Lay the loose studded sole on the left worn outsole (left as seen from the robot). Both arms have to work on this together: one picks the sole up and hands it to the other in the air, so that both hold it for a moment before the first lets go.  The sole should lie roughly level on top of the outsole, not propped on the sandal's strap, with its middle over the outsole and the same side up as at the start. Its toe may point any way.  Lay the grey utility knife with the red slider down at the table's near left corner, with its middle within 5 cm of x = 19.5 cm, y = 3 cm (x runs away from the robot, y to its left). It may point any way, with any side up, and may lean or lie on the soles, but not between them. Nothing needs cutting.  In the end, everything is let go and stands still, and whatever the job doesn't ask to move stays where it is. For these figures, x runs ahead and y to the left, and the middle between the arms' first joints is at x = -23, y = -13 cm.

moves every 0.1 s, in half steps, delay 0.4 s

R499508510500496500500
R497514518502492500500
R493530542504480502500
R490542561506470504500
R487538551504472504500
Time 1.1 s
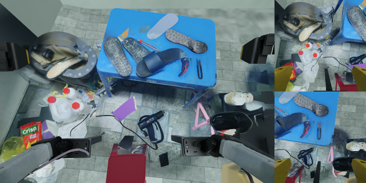C574 R586579301499588548600500501094 L411578297499588548600502498094

R487540551504468506500
R486536557508466506500
R486542565510464507500
R482550567508460506500
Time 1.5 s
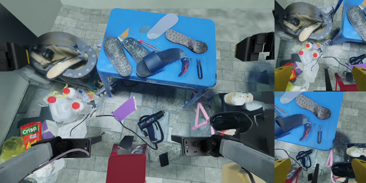C574 R586584307495587549600500509094 L411578297499588548600502498094

R482550567508460506500
R484546565508460506500
R484546565507460508500
R484546567509458509500
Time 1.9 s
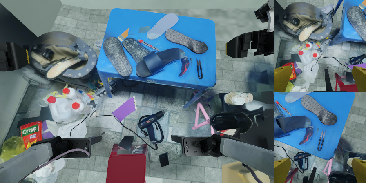C574 R585593318485586549596502527094 L411578297499588548600502498094

R484538569511460509500
R485530573516460507500
R487520581520458507500
R487516581522460507500
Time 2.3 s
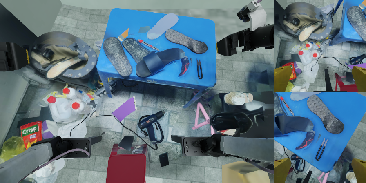C574 R583602327475585546591504542094 L411578297499588548600502498094

R487520581520460507500
R487524579520460507500
R487522577520460507500
R486530569518460507500
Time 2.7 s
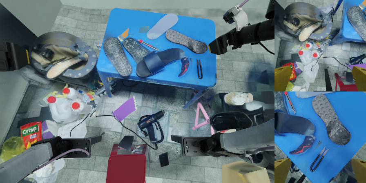C574 R581613338463584540580507560094 L411578297499588548600502498094

R486536565517462509500
R486538559517464509500
R487520541514474507500
R488514533514478507500
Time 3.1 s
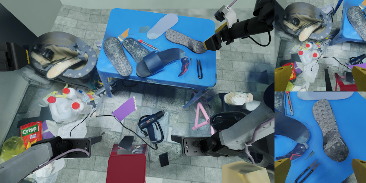C574 R581620348455582536569507572094 L411578297499588548600502498094

R488506533516480507500
R488512533514480507500
R488516527510482507500
R490514523510486507500
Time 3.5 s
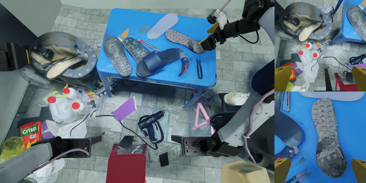C574 R580630355448580530557506582094 L411578297499588548600502498094

R492504524510488507500
R493500522510490507500
R493500522510490507500
R491504519508490506500
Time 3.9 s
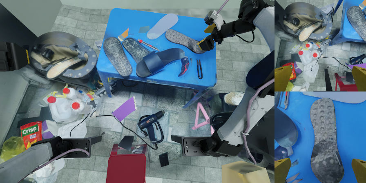C574 R580635358445579528551505586094 L411578297499588548600502498094

R491504519508490506500
R491500517508492506500
R493494516508496506500
R493488514508496506500
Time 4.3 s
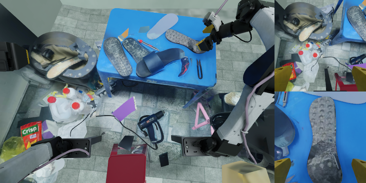C574 R579637359444578527548504588094 L411578297499588548600502498094

R493488512508498506500
R493488514508498506500
R493488512506498506500
R495488512506498506500
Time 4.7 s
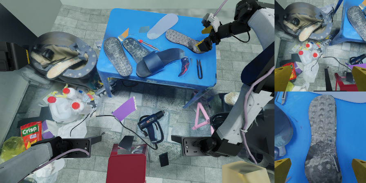C574 R579638360443578526546504589094 L411578297499588548600502498094

R497492510504498504500
R496500504
R498504500
hold
hold
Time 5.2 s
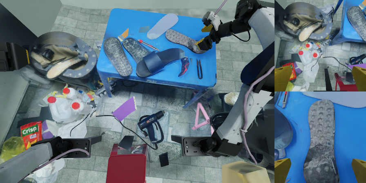C574 R579636362441576528545502589094 L411578297499588548600502498094

hold
hold
hold
hold
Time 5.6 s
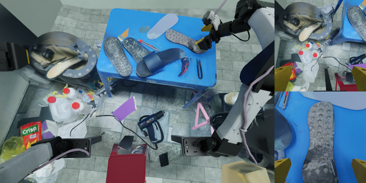C574 R578637362440575528545503589094 L411578297499588548600502498094

R500510500
R498522500
R498540498
R496556494
R495564486494502502500
R495550488494502502500
R495542486494502502500
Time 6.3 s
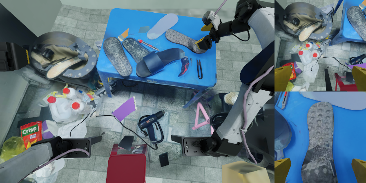C574 R579637363441575529545501589094 L411578297499588548600502498094

R497536490
R497536488494502502500
R497534488494502502500
R497536488494502502500
